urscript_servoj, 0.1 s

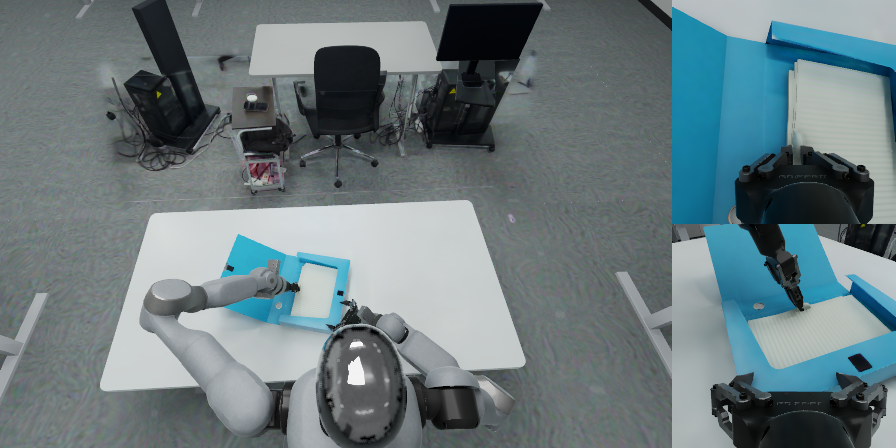R joints -65 55 -14 111 17 -36 -13, 376 32 52, 44 65 -63, 83 -56 0, 102. L joints -20 -40 102 -92 -127 19 -12, 496 174 22, 28 -34 -90, -21 -93 29, 11. Camera -89 40 1383, 56 -3 -83, -4 -100 0
servoj([-1.1295, 0.9605, -0.2433, 1.9431, 0.2989, -0.6234, -0.2192]) # right
rq_move(0) # right
servoj([-0.3577, -0.7024, 1.7736, -1.6101, -2.2090, 0.3244, -0.2147]) # left
rq_move(227) # left

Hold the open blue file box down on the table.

servoj([-1.1309, 0.9599, -0.2485, 1.9363, 0.2951, -0.6337, -0.2166]) # right
rq_move(232) # left
